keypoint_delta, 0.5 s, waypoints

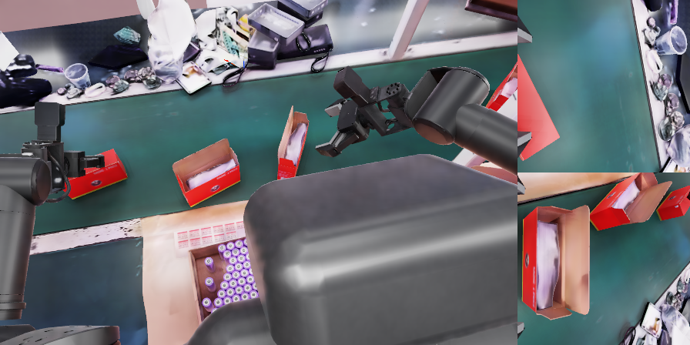R 142 707 508, -68 71 19, 28 1 96, 106. L -424 748 460, -6 80 60, 100 7 1, 83. Camera 852, 0 87 49, 100 0 0

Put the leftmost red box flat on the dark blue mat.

R499500500499500496502499505 L482487510508518448561515504
